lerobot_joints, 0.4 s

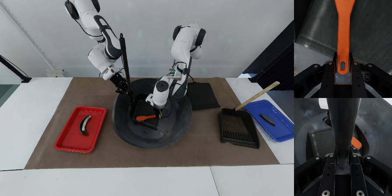R joints 55 -14 -28 -141 64 162 -87, 509 -124 211, 40 65 -65, 86 -52 0, 21. L joints -41 31 7 -93 -3 125 50, 597 70 35, 1 2 -100, -98 -19 -1, 24. Camera 977 -40 803, -58 4 -81, 3 100 3
{"right_j1.pos": 55.4, "right_j2.pos": -14.4, "right_j3.pos": -28.3, "right_j4.pos": -140.7, "right_j5.pos": 63.5, "right_j6.pos": 161.8, "right_j7.pos": -87.4, "right_grip.pos": 24, "left_j1.pos": -40.6, "left_j2.pos": 30.7, "left_j3.pos": 7.0, "left_j4.pos": -92.9, "left_j5.pos": -3.3, "left_j6.pos": 125.0, "left_j7.pos": 49.8, "left_grip.pos": 27}

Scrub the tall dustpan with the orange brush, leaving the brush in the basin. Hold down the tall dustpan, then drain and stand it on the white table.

{"right_j1.pos": 55.4, "right_j2.pos": -14.2, "right_j3.pos": -28.3, "right_j4.pos": -140.8, "right_j5.pos": 63.3, "right_j6.pos": 161.6, "right_j7.pos": -87.3, "right_grip.pos": 0, "left_j1.pos": -41.5, "left_j2.pos": 22.0, "left_j3.pos": 9.3, "left_j4.pos": -102.2, "left_j5.pos": -4.4, "left_j6.pos": 124.9, "left_j7.pos": 41.7, "left_grip.pos": 0}
